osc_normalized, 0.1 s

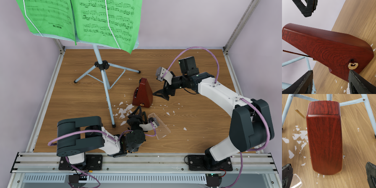R 330 -58 166, 20 79 -58, 97 -24 0, 88. L 223 19 107, 97 -21 -11, -20 -44 -88, 44. Camera -110 18 847, 50 0 -86, 1 -100 0

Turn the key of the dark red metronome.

[-0.003, 0.000, -0.004, 0.000, 0.000, 0.000, -0.99, 0.000, 0.000, 0.000, 0.000, 0.000, 0.000, 0.00]
